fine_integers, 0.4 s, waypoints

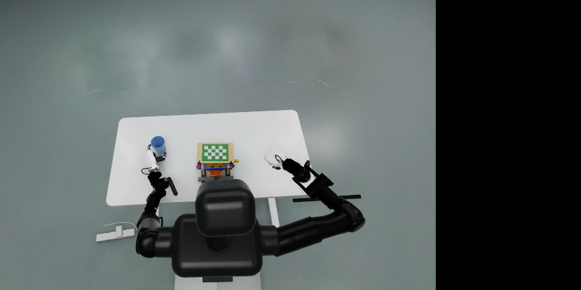R 387 -286 170, -10 14 -98, 81 58 0, 7, tips -44 128 181, -48 160 201, -49 123 148, -68 130 138, -88 137 128. L 549 346 46, 86 -42 -30, 49 84 24, 88, tips 34 90 187, 33 207 193, 43 125 148, 65 130 140, 85 134 133. Camera -90 -7 1309, 47 0 -88, -1 -100 0
38709,-28597,16958,-13644,-26546,-1230,690,-4440,12751,18108,-4838,15969,20080,-4920,12341,14850,-6826,13004,13769,-8751,13677,12780,54863,34552,4565,6509,17619,-1361,8781,3401,8995,18699,3307,20704,19295,4329,12496,14767,6459,13018,14047,8542,13421,13297

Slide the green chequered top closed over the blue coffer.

41804,-26131,18317,-13381,-26539,-2399,2778,-4444,12685,18145,-4808,16434,20191,-4920,12341,14850,-6826,13004,13769,-8750,13677,12780,53643,35214,5000,6487,17626,-1343,9398,3412,9079,18720,3309,20700,19298,4327,12496,14763,6459,13018,14046,8542,13421,13296
